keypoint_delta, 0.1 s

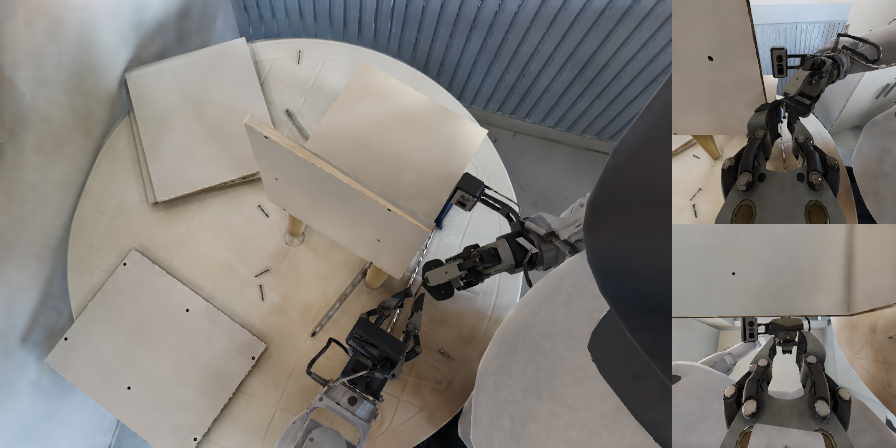R 131 836 132, -95 0 -32, 0 100 0, 28. L 107 837 108, 53 1 85, 85 1 -53, 7. Camera 1075, 0 97 25, 100 0 0

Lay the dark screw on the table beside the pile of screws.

R495499498501505502500496501 L502499500495497505508497497
